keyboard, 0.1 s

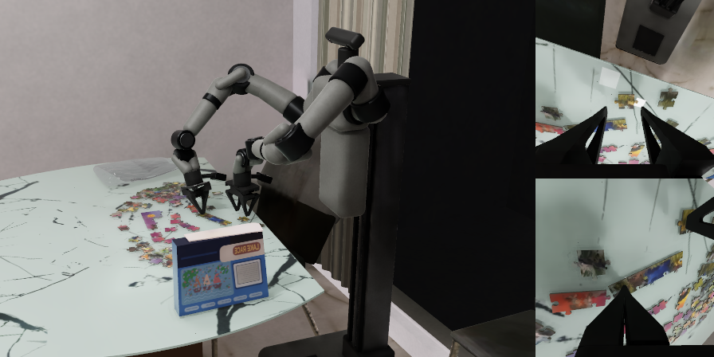R -215 801 1885, 25 94 -23, 48 -32 -81, 0. L -81 782 1845, -1 100 1, 63 1 -78, 52. Camera 814, 0 34 94, 100 0 0

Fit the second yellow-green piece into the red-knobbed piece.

L> f1
